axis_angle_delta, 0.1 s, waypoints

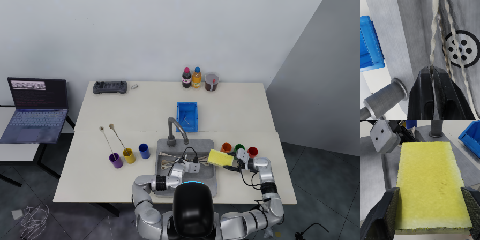R 301 -177 134, 28 88 -38, 95 -31 -2, 58. L 340 21 58, 65 -15 -74, -73 16 -67, 4. Camera -86 32 1086, 54 1 -84, 0 -100 -1

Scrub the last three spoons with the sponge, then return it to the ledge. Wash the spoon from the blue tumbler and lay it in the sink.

right position: -0.1 -0.5 0.1; rotation: -0.52 -0.32 -0.79 0.4; gripper: 3.5
left position: -0.8 -0.9 -2.2; rotation: 0.22 0.83 0.51 7.0; gripper: 1.8
